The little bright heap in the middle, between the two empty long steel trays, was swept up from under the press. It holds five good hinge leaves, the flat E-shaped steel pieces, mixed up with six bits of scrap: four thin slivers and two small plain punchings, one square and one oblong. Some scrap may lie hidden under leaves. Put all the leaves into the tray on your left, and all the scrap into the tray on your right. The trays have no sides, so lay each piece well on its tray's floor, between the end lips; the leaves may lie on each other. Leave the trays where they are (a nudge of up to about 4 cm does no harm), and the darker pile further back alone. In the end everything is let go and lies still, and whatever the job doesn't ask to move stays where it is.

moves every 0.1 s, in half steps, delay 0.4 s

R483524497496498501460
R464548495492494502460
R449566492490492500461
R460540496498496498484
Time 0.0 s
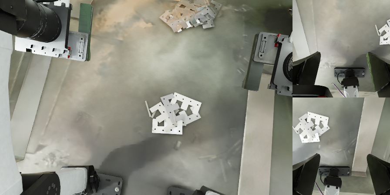C570 R562601294508589545599500483087 L455600314507588546598501482087

R465530499503498495491
R465536499503500495500
R452552495499496496500
R465538497
R467536500501500496500
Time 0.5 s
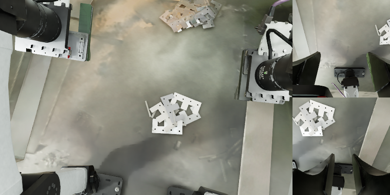C570 R555613293503593536599502489033 L455600314507588546598501482087

R465540499501500496500
R452554495498498498500
R467538496
R467538498502500498500
R465542499502500498500
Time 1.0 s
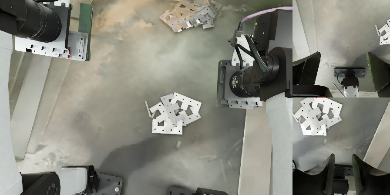C570 R546623292501595532600501494033 L455600314507588546598501482087

R454558495498496498500
R467540498
R468542502500500500500
R466552503498500498500
R458566496494496499500
